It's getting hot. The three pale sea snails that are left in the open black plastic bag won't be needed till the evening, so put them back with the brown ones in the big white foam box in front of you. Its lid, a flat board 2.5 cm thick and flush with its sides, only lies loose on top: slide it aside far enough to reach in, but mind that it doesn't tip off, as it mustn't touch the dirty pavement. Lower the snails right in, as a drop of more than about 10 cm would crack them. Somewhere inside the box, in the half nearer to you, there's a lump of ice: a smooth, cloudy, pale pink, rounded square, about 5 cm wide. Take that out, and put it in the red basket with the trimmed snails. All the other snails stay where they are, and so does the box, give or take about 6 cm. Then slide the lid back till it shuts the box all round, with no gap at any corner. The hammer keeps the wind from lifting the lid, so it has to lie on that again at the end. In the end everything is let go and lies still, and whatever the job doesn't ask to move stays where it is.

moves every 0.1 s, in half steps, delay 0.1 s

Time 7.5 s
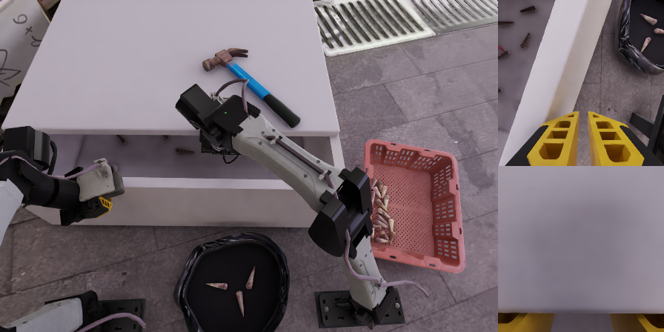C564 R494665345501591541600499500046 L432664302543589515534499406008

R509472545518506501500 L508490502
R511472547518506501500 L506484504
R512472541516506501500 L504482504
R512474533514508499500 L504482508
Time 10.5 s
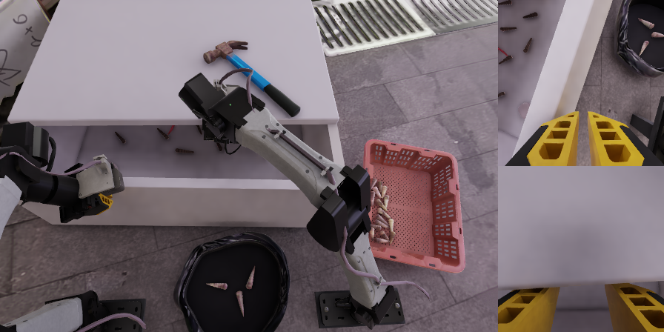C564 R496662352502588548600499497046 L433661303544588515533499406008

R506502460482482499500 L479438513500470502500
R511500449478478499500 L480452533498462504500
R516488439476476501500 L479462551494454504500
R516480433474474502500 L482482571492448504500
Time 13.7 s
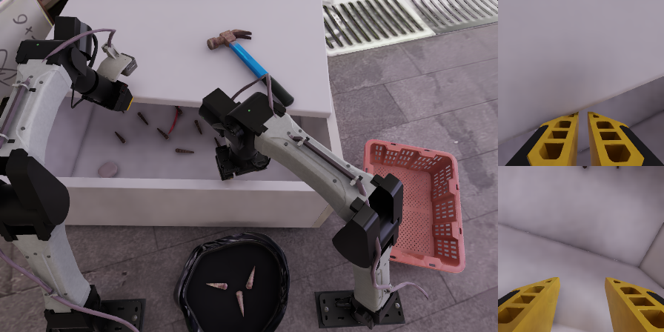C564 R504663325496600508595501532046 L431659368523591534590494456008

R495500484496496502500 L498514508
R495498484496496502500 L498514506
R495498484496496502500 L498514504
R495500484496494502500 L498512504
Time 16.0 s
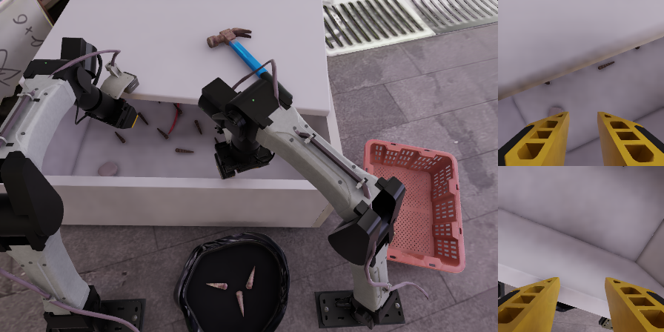C564 R504654320494600504592504539046 L429668360521593529590493458029

R489460451515480511500 L474476466508500500516
R489482445512478505500 L474486470508500502516
R488494431510474501500 L468494466506500502508
R487494451510480501500 L474484472508500502500
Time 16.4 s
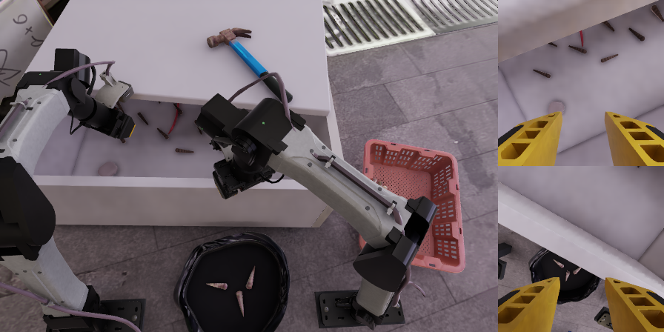C564 R503649309489599506586506551046 L426671356520594529591493458044

R489504455510480501506 L472484472508500502516
R489520453510478501506 L470486472508500502516
R488532439508472496500 L464494470508500504508
R490520461508480498500 L471486476508500502500
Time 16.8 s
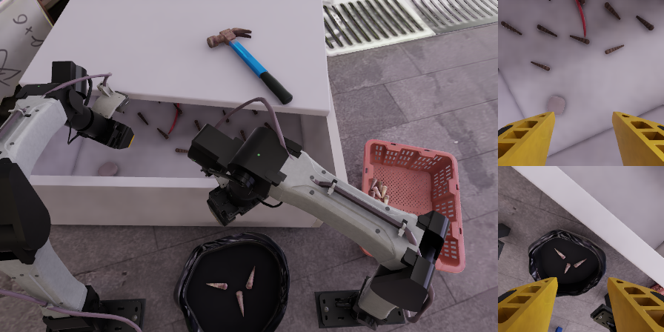C564 R501652297489599505577506563052 L422677352519594528591494459060

R490528473510480499500 L473486478506500504510
R489542475510480499500 L471488480508500504510
R490556461508474494500 L465496476506500504505
R492542473508480496500 L469490478506500504500
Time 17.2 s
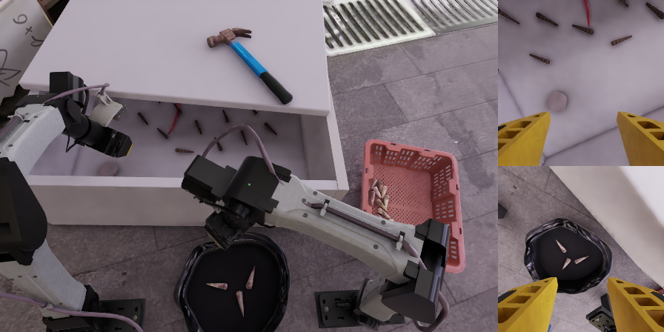C564 R500659289490599503568505573052 L419682350518595526591494459070

R491542479508480496500 L469490482506500504505
R487548479508478498500 L469496484506500504505
R488562471508474496500 L465506480502498504500
R489550479508478496500 L471500482
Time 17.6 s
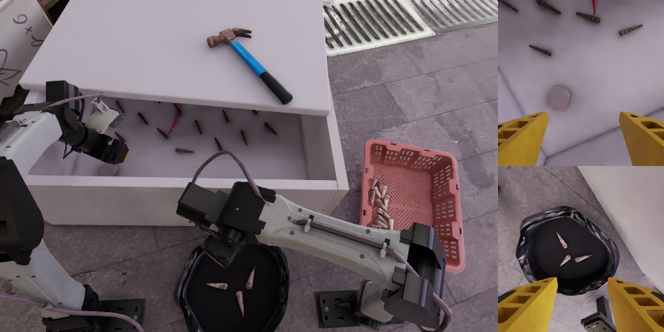C564 R498668282492600501557503582052 L415687347517595526591495459075

R489554479506478496500 L471508488500500504500
R485562479506478496500 L468518492498500506500
R488578471504474492500 L464532492494498506500
R491568477504480492500 L469526488494498504500
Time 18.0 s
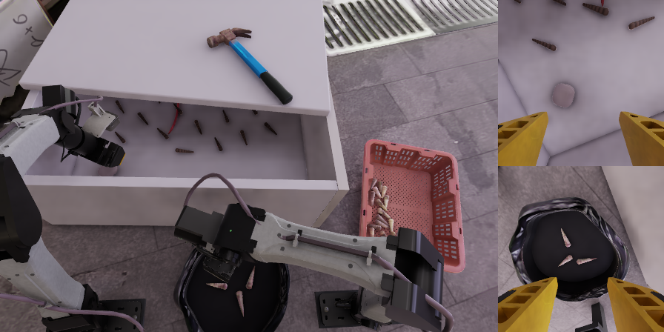C564 R497676276492600501545503589052 L412690347515596525592496460075

R493576478505480490500 L468522494494498504500
R489580475504478492500 L466520500494498504500
R490588471503474490500 L464524506492498506500
R495576478503478490500 L467510512496498506500
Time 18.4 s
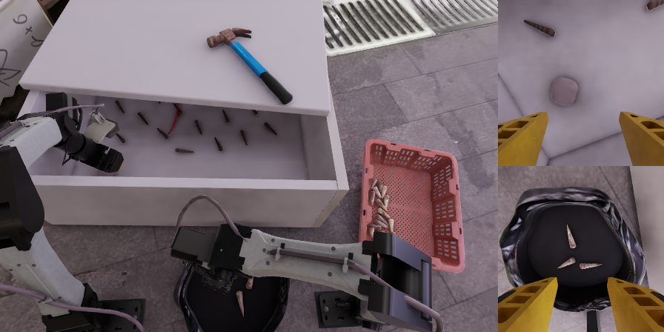C564 R496686270494600499533502594052 L409699345514597518592494461075

R495566484503482490500 L469498516
R491558485504484494500 L471492516500500504500
R491556485504486494500 L471492516498498504500
R497552488504488494500 L473492514
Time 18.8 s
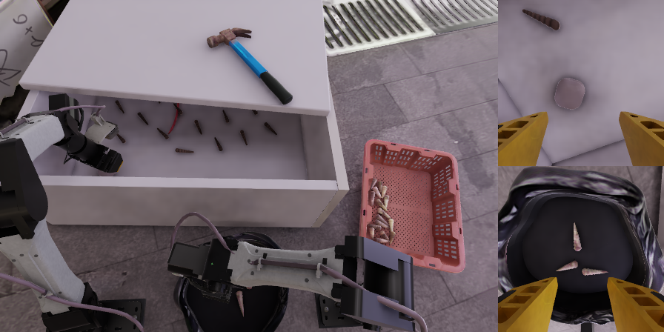C564 R495695266498600498522502597052 L406703347512598515592494462075

R496546494504492494500 L475488513
R496542496504494494500 L477486511500498502500
R496538498504494494500 L479484509
R496536498504494496500 L479484509
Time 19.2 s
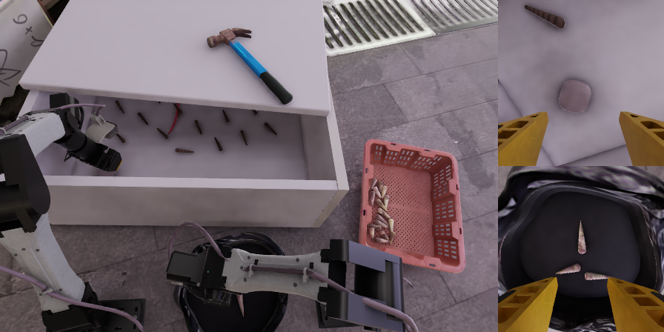C564 R495699264499600498517502599052 L404706348511599512593494463075

R496536498504496496500 L479482509502500504500
R496536498504496496500 L479482509
R498534498504498496500 L481482509502498502500
R498528502 L484480507
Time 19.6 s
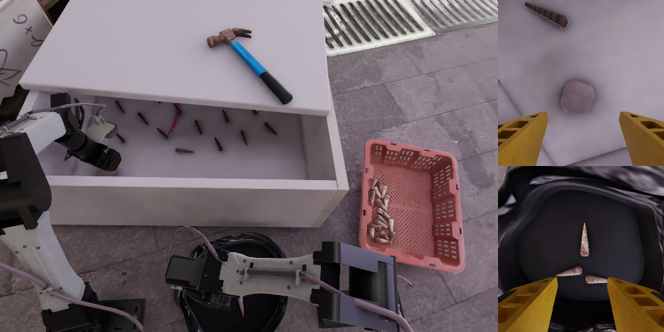C564 R494701263500600498514502599052 L403707349510599511593495462075

R498524504 L484478505
R498522506 L484474505
R498522506 L484474505
R498522504 L486474505
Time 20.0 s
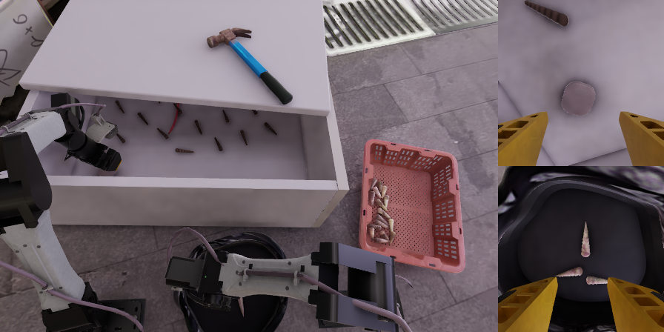C564 R494702262500600498513502599052 L403707349510599511593494463075

R500518504 L488478507
R500510504 L494480506
R500504506 L498482506
R500500504 L498484506
